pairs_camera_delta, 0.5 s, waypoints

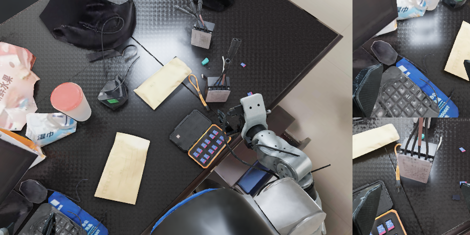R 156 -27 665, -29 -58 76, 94 -31 12, 82. L -300 219 514, -10 -54 84, 98 -21 -2, 82. Camera 722, 0 -36 -93

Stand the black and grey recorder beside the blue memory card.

R: position x=-29 y=-6 z=+67 rotation rx=+3.3 ry=+4.8 rz=+13.6
